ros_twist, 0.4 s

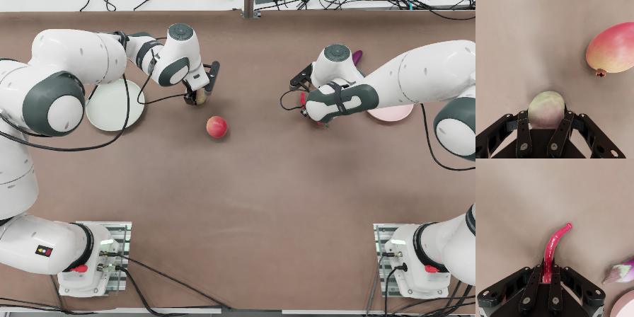R 485 -237 15, 0 0 -100, 66 -75 0, 17. L 562 204 22, 0 0 -100, -97 25 0, 65. Camera -44 29 1042, 32 1 -95, 0 -100 -1

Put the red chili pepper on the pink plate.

right_twist: {linear: {x: 0.001, y: -0.009, z: 0.069}, angular: {x: 0.00, y: 0.00, z: 0.00}}
right_gripper: {position: 0.000}
left_twist: {linear: {x: -0.001, y: 0.011, z: 0.072}, angular: {x: -0.01, y: 0.01, z: 0.00}}
left_gripper: {position: 0.025}
